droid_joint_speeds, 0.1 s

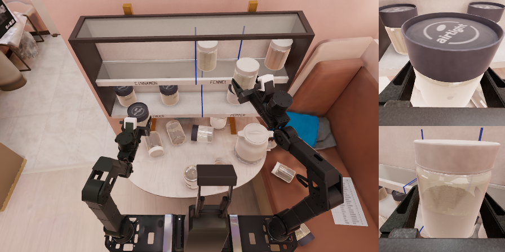R joints 23 85 -74 -22 1 0, 414 -166 752, 92 38 11, 38 -92 -2, 79. L joints -10 94 -25 -68 4 -1, 411 251 541, 99 -12 -6, -12 -99 -2, 84. Camera -173 23 1320, 57 1 -82, -1 -100 -3

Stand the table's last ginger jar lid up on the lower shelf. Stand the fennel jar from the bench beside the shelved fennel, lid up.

[-0.08, 0.47, -0.47, -0.03, 0.14, -0.04, 0.63, 0.03, 0.45, -0.50, 0.00, 0.00, -0.04, 0.56]
